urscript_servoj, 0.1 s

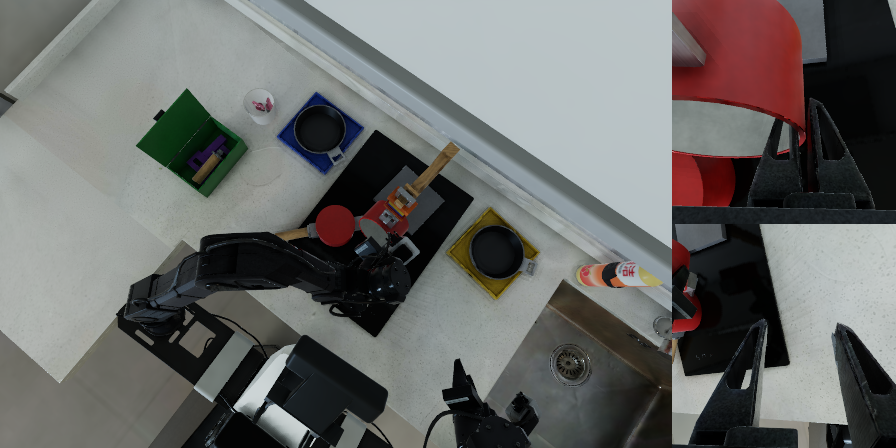R joints 38 56 -27 3 -18 52, 234 -234 203, 61 23 -76, -28 -84 -47, 39. L joints -55 123 -71 -18 47 -11, 378 -5 99, 75 -6 -66, -23 -96 -17, 5. Camera 235 47 900, 14 9 -99, 56 -83 0
servoj([0.6612, 0.9840, -0.4791, 0.0529, -0.3197, 0.9051]) # right
rq_move(157) # right
servoj([-0.9564, 2.1467, -1.2472, -0.3079, 0.8119, -0.1944]) # left
rq_move(243) # left

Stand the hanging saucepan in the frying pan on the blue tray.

rq_move(153) # right
servoj([-0.9564, 2.1476, -1.2472, -0.3104, 0.8133, -0.1945]) # left
rq_move(255) # left
